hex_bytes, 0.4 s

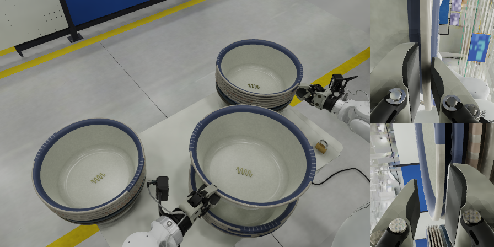R 448 809 816, -67 13 73, 9 99 -10, 20. L 72 706 340, 69 13 72, 8 -99 10, 8. Camera 1043, 0 78 62, 100 0 0

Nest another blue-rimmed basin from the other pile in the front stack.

8087FD800800800800D767FD809803800800800FFF
